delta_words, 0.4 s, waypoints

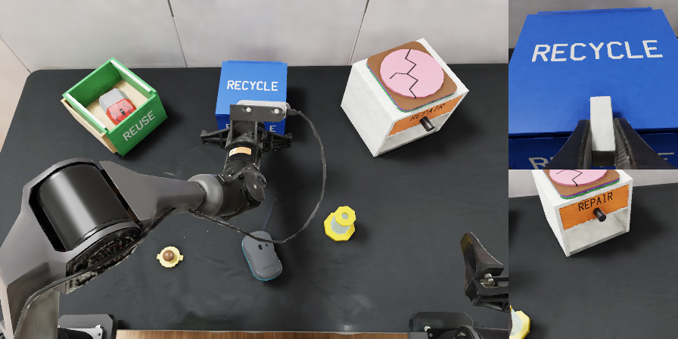R 302 460 119, 1 47 88, 100 5 -4, 100. L -29 615 418, 6 43 90, 100 0 -6, 12. Camera 718, -3 90 44, 100 3 0

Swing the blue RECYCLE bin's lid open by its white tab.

L up 72 away 19 tipaway 1 close 4
